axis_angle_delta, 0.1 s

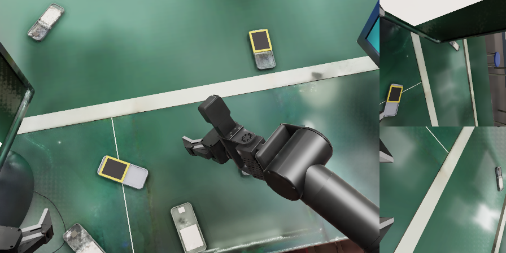R 508 -26 81, 60 41 -69, 56 -83 0, 72. L 363 332 272, 79 -22 -57, -28 -96 -1, 107. Camera 134 69 1131, 34 -7 -94, -19 -98 0

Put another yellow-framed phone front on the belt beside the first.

right position: -1.0 2.7 0.1; rotation: -0.12 -0.01 0.99 4.1; gripper: 7.3
